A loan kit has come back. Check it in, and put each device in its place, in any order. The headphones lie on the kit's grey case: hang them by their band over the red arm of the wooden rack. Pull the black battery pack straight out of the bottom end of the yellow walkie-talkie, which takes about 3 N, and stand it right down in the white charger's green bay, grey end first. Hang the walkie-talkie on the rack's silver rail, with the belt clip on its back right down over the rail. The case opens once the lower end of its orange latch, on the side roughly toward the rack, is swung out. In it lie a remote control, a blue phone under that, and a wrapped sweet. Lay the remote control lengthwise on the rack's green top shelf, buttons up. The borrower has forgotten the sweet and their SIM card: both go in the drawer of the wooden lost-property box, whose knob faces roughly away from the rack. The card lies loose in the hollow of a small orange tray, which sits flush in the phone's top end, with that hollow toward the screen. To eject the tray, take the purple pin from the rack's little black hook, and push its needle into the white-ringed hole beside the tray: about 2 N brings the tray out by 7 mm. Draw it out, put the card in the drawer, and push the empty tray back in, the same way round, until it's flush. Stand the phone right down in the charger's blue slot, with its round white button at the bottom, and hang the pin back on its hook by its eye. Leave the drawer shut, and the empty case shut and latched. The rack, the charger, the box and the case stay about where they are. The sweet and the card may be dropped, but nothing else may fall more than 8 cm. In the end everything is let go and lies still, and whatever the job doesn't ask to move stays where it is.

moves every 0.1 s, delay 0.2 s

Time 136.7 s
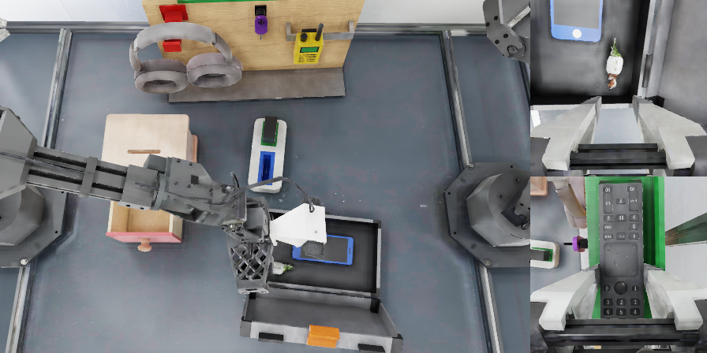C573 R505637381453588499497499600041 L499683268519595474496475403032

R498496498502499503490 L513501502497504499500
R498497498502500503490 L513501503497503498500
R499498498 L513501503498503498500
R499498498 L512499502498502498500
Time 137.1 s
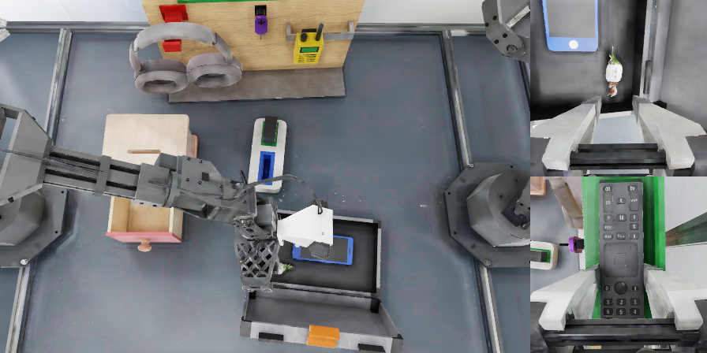C573 R505638381451587500497499600041 L501684268517594471490472404032

R499498498 L510497502
R499497498 L508495502
R498497498 L507495502499499498500
R498496498 L507495503
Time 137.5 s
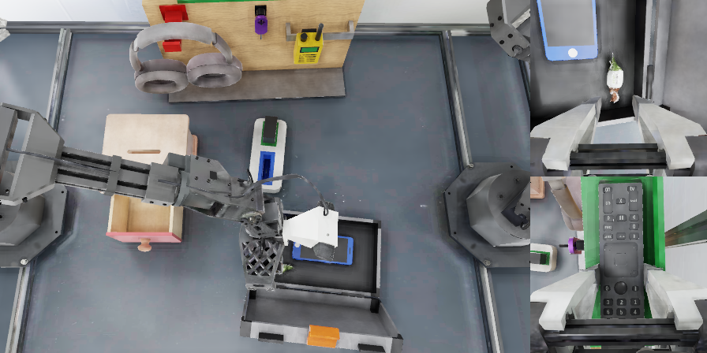C573 R505638381450587500497498600041 L503685268515594470488472405032

R498497498 L506496502
R499498498 L503497501
R499498498
R498497498
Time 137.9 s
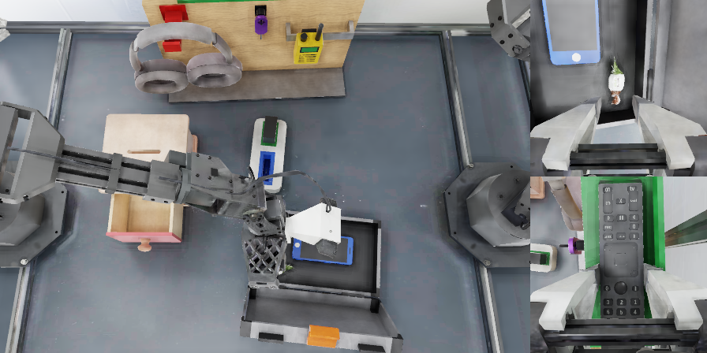C573 R505638381450587500498498600041 L504684269517594469488471405032

R499497498
R498497498
R498498498
R499497498
R499497498
R499498498
R499498498501499500516 L501508497500498500500
R498497498501499500516 L502516495500497500500
R498496498501498501512 L502520493
R499494499 L500521492
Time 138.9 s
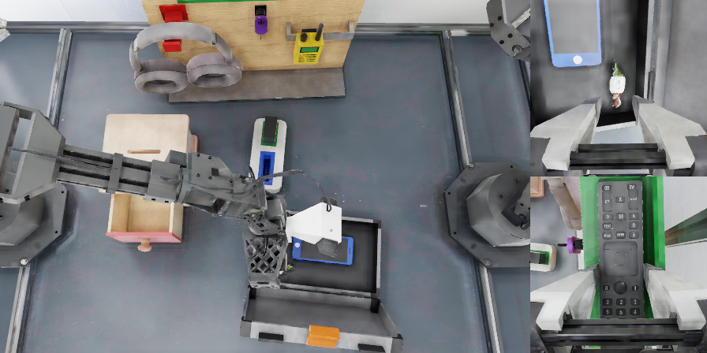C573 R505639381451587500497499600054 L506687269519593470490472405032

R499486500 L499517491
R500478501 L498512491
R500474501 L498508493
R500478501 L499506494
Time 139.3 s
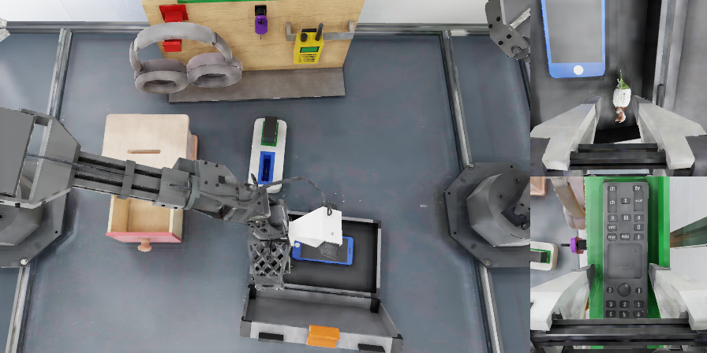C573 R505636380451587499495498600055 L506692268519594470491471405032

R500481501 L499505494
R500484501 L498505494
R499485500 L498503494
R499486500 L499502494
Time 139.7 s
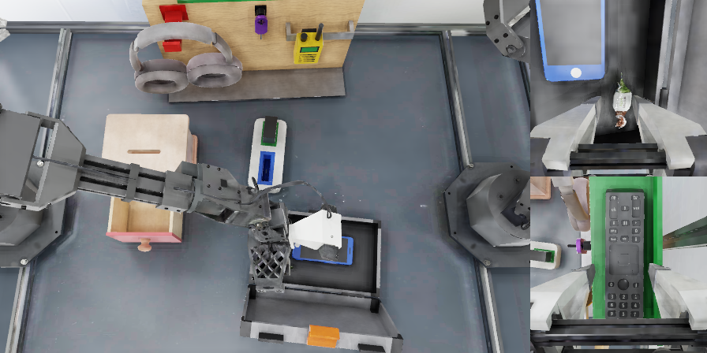C573 R505632380451587499495498600055 L506693267519594470491471405032

R499485500 L499502494
R499486500 L498503495
R499489500 L499502495
R499493500 L499501495
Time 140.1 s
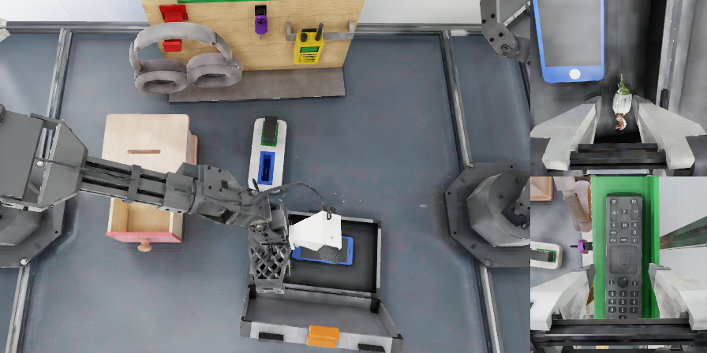C573 R505629381451587499495498600055 L506694267519594470491471405032

R500495499 L498501495
R500494499 L498501495
R500494499 L498501495
R500494499 L498501495
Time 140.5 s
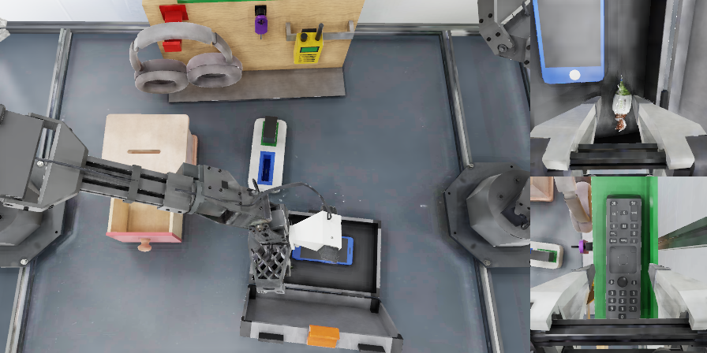C573 R505628381451587499495498600055 L507694267519594470491471405032

R500495499 L498502496
R500495499 L498502497
R500495499 L499501498
R500495499 L499501498
R500495499 L499501498
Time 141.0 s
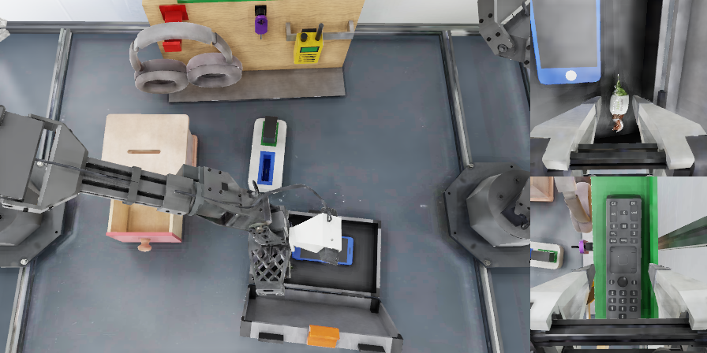C573 R505628381451587500496498600055 L506694266519594470491471405032

R499496499
R499497499
hold
hold
hold
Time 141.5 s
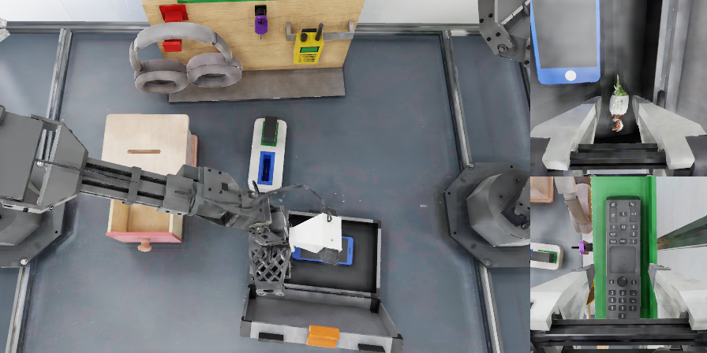C573 R505627381450587500496498600055 L506694266519594470491471405032

hold
L499501500500500500478
L499501500500500500478
L499500500500500500488
L500499503500499500493
L500499504500499500493
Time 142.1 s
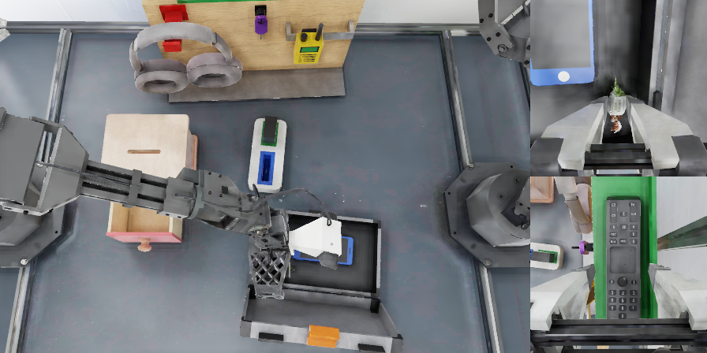C573 R505627381450587500496498600055 L506694265518594470490471405018

L500499504500499500493
L500499504
L500500504
L500500504
L500500504
L500500503
L500499503
L500499503
L501500503
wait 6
R500499498501506501500 L497486506
R499498496503511503500 L494472509
R497497493505513504500 L494460511
R495499490505512504500 L490455507500500497490
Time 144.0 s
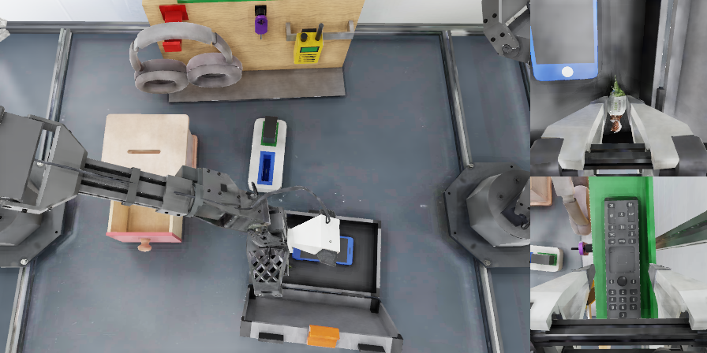C573 R505626381449586505503496600055 L504693268516594471492472405018

R496500490505513503500 L483457506501500497490
R497501492504513503500 L480461506502500497490
R497501492504513503500 L474469506503500498490
R497502492504513503500 L469476507504500498490
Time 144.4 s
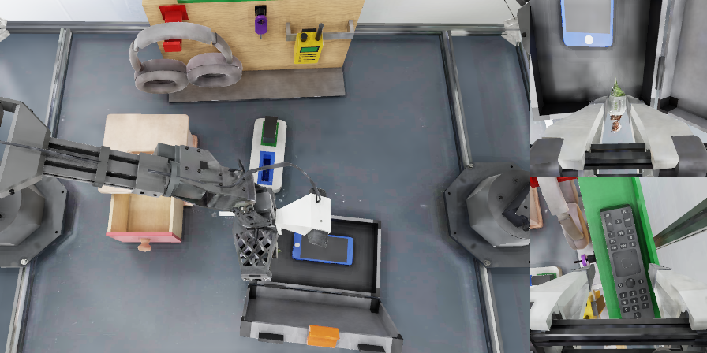C573 R504624378445582518520492598055 L498681273517595473493474404018

R497502493505512502500 L466480507505500498490
R497503493505512502500 L466482507505500498490
R497504493505513502500 L465483507505500498490
R497505493505513502500 L466484507505500498490
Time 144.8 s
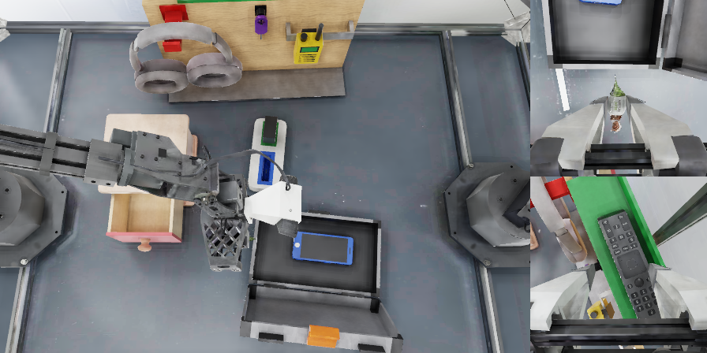C573 R503622376446578531537489592055 L485675277517596479494480402018

R497506493505512502500 L466485507505500498490
R496508493505512502500 L466486507505500498490
R497508493506512502500 L465487507505500499490
R497509493506512502500 L465487507505500499490
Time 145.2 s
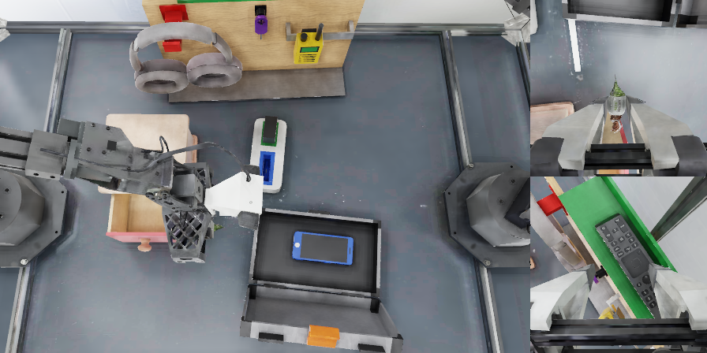C573 R502622374448573544554488583055 L472671282517598486496486401018

R497510493506512502500 L464487507505500499490
R497511494506512501500 L465488507505500499490
R496515492507514502500 L472492504504500499490
R496518491508517502500 L479496502
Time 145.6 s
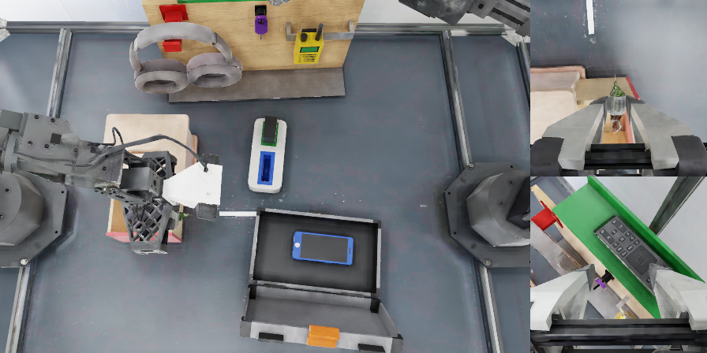C573 R502623372453568556568488572055 L459667286518598493498493400018

R496521490509517502494 L484498500502501500490
R496524489509517501494 L485499500
R496529491509518501494 L485499500502501500490
R496535492508519500500 L485499501502501500490
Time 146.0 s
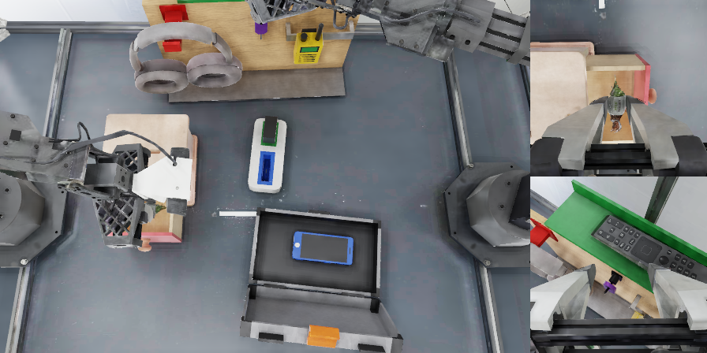C573 R501625368462560570585492553051 L451665288518598496499496400018

R496538491508519500495 L491504499
R496539491509519499500 L496509497
R496538490508517499494 L500512496
R496533491507514498500 L502511495
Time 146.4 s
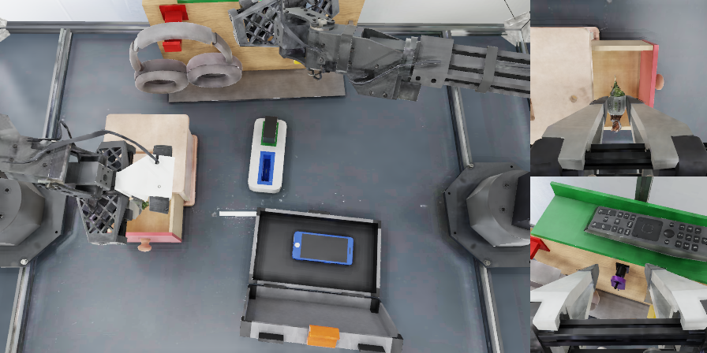C573 R500634365478553582596497528045 L446666289518598498499498400018

R497527494506512498500 L502510495
R497518498505507498500 L502508495
R497515498505506498500 L502507495
R496513498505505498500 L502508495
